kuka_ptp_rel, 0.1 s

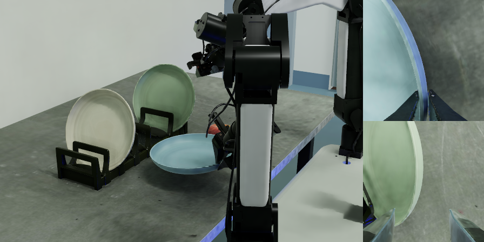R joints 42 92 78 -54 47 57, 354 -164 196, 65 -38 -65, -45 -89 7, 39. L joints -65 78 37 -19 -24 52, 192 54 66, 54 -26 -80, -76 26 -60, 6. Camera -297 998 573, 49 -79 -36, -85 -53 0

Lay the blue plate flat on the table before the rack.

R: PTP_REL {A1 -0.09, A2 4.55, A3 7.32, A4 -6.30, A5 -0.30, A6 2.64}
R: GRIP(32.3)
L: PTP_REL {A1 0.00, A2 1.33, A3 -2.28, A4 3.83, A5 -0.16, A6 0.91}
L: GRIP(0.0)
